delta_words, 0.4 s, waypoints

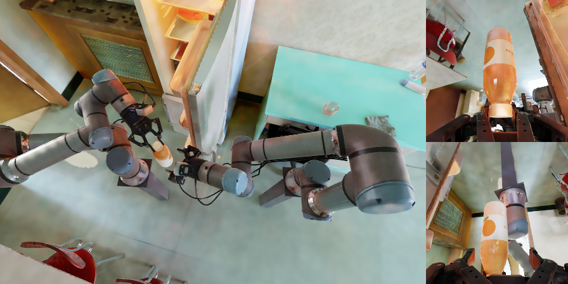R -154 782 261, -77 50 40, -46 0 -89, 88. L -208 741 304, 57 51 -64, 75 0 66, 37. Camera 1130, 1 92 40, 100 -1 0

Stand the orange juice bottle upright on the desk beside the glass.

R left 53 down 36 away 28 tipaway 0 close 1 L right 5 up 6 near 20 tipnear 1 cw 2 close 36
